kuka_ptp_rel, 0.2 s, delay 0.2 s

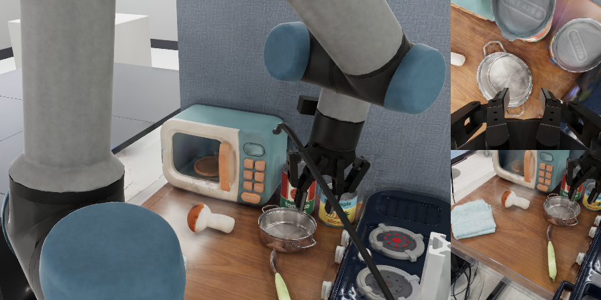R joints -211 -82 125 -124 -85 -62, 425 -79 75, -9 14 -99, 50 -85 -17, 43. Camera -267 -222 479, 83 37 -41, 41 -91 0

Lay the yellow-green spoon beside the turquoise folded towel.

PTP_REL {A1 -0.83, A2 -1.38, A3 1.52, A4 -0.39, A5 -0.19, A6 -0.82}
GRIP(42.7)
